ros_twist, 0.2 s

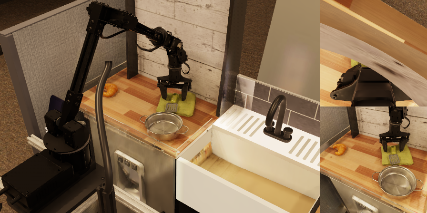R 377 -16 26, 1 -1 -100, 47 -89 1, 44. Camera -404 -591 673, 64 51 -58, 62 -78 -1

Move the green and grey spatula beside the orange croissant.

twist: {linear: {x: 0.004, y: -0.003, z: -0.012}, angular: {x: 0.00, y: 0.00, z: 0.00}}
gripper: {position: 0.000}
